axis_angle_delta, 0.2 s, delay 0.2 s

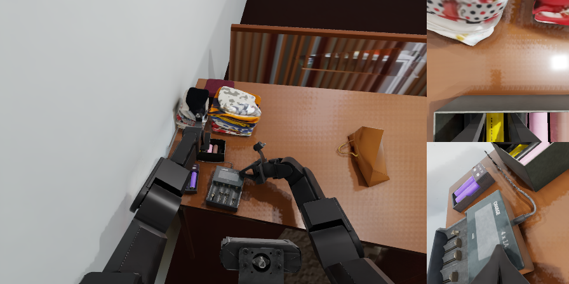R 530 -27 44, 11 88 -46, 76 -38 -53, 0. L 673 146 28, 45 -4 -89, -7 -100 0, 22. Camera 0 48 871, 63 4 -77, 5 -100 -1

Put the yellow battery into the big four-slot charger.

right position: -1.1 -0.7 -2.2; rotation: -0.51 0.85 -0.13 2.9
left position: 0.0 0.1 -0.8; rotation: 0.19 0.94 0.27 0.7; gripper: 2.2
